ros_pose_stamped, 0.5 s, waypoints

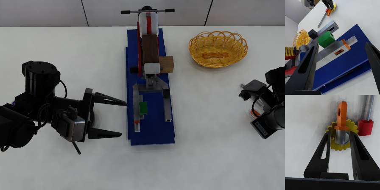R 294 -312 32, 29 -9 -95, 56 -79 25, 29. L 243 71 151, -3 -97 -25, -76 18 -62, 69. Camera 37 12 684, 45 1 -89, 2 -100 0
right_pose: {position: {x: 0.2942, y: -0.3116, z: 0.0323}, orientation: {x: 0.939, y: 0.308, z: 0.125, w: 0.091}}
right_gripper: {position: 0.0290}
left_pose: {position: {x: 0.2434, y: 0.0709, z: 0.1506}, orientation: {x: 0.323, y: -0.720, z: 0.553, w: 0.268}}
left_gripper: {position: 0.0690}

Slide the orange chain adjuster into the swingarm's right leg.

right_pose: {position: {x: 0.2949, y: -0.3113, z: 0.0319}, orientation: {x: 0.938, y: 0.311, z: 0.126, w: 0.090}}
right_gripper: {position: 0.0000}
left_pose: {position: {x: 0.2436, y: 0.0707, z: 0.1505}, orientation: {x: 0.322, y: -0.720, z: 0.553, w: 0.268}}
left_gripper: {position: 0.0703}
